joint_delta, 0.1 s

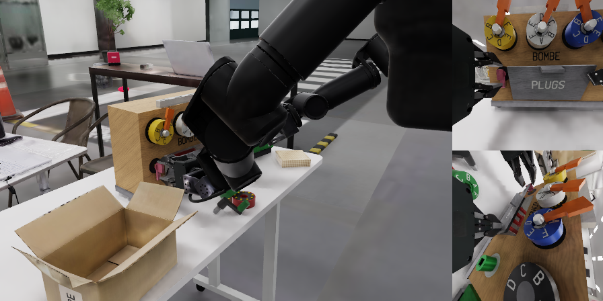R joints -32 -37 70 -83 -53 4 -16, 516 -96 112, 75 41 -51, 48 -88 1, 0. L joints -40 28 -90 -72 -11 40 40, 547 123 118, 98 -14 -13, -13 3 -99, 39. Camera -128 780 500, 55 -76 -33, -81 -58 0

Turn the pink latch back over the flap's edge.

R486508493516495505509500 L494485503531503481500499
